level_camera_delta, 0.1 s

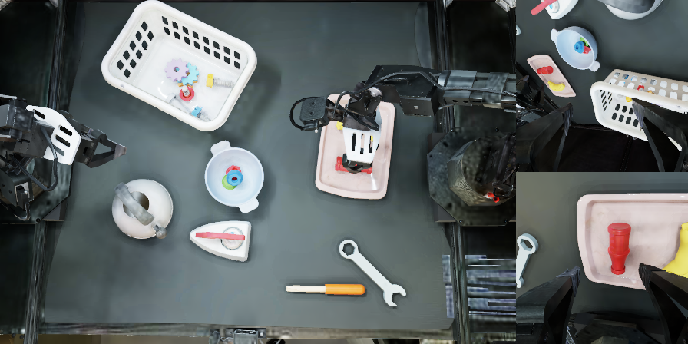R 181 906 229, -4 96 -28, 17 28 95, 60. L -249 745 208, 51 86 1, -75 45 48, 60. Camera 998, -1 98 21, 100 1 0

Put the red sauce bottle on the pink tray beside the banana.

R500460498501500502501 L500500500
